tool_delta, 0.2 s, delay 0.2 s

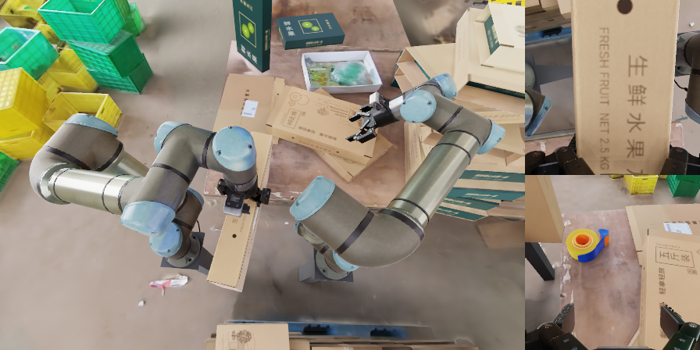R 332 701 566, -56 81 17, 23 -5 97, 88. L -45 651 261, 1 100 6, -98 0 22, 73. Camera 1363, 0 88 47, 100 0 0

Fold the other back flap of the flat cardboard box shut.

R500500500500500500500 L525496504500499490462
